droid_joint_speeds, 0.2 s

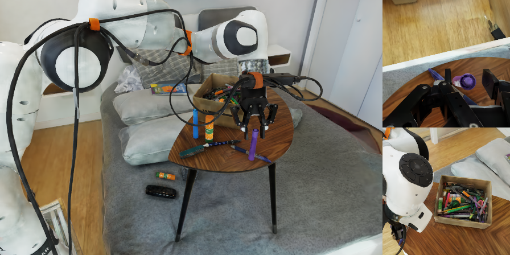R joints -2 29 -3 -78 -23 95 -58, 638 -158 99, -24 -41 -88, -86 52 0, 42. Camera 146 -535 557, 46 67 -58, 81 -58 -2

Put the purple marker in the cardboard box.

[-0.01, -0.04, 0.01, -0.06, -0.01, 0.02, 0.01, 0.50]
